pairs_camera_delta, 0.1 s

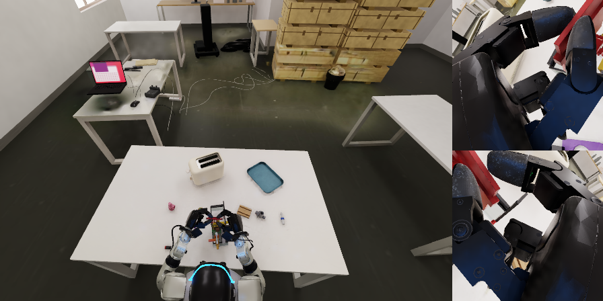R -39 347 909, -90 7 43, 5 -96 26, 15, tips 6 74 129, 4 97 125, -40 44 61. L -75 343 917, 95 15 29, -6 96 -28, 4, tips 0 -82 127, 0 -89 129, -41 -42 56. Camera 1088, 0 -67 -74

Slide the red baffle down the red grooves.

R: position x=+14 y=-10 z=-17 rotation rx=-1.8 ry=-0.8 rz=+0.7 grip=+7 thumb thumb_x=+0 thumb_y=+0 thumb_z=+0 index index_x=+0 index_y=-1 index_z=+0 | L: position x=-16 y=-13 z=+22 rotation rx=-9.0 ry=-0.5 rz=-3.7 grip=-4 index index_x=+0 index_y=+0 index_z=+0
